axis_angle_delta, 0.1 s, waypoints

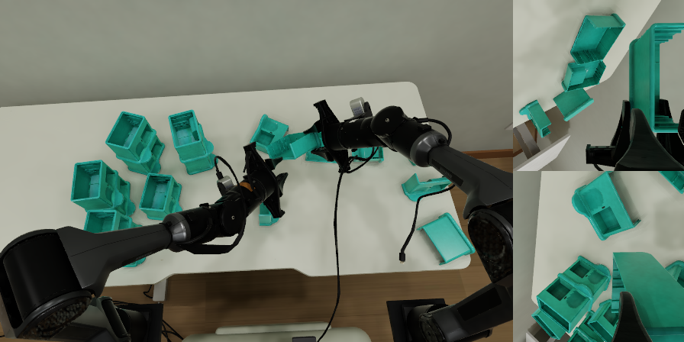R 390 -104 197, 34 54 -77, -73 -36 -58, 42. L 309 -18 216, 67 -50 -55, 74 35 58, 29. Camera 25 8 852, 40 3 -91, -1 -100 -4

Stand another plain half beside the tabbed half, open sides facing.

right gripper: 0.0
left position: 1.0 -0.5 -0.5; rotation: -0.52 0.23 -0.82 0.7; gripper: 3.0
